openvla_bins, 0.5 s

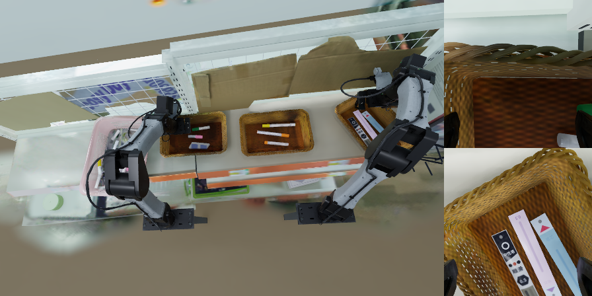R 574 -168 884, 9 10 99, 100 -4 -8, 98. L -199 -87 1016, 7 0 100, 99 -10 -7, 98. Camera 957, -10 -31 -95

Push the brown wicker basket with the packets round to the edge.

130 138 159 129 128 128 255 128 128 128 128 128 128 255
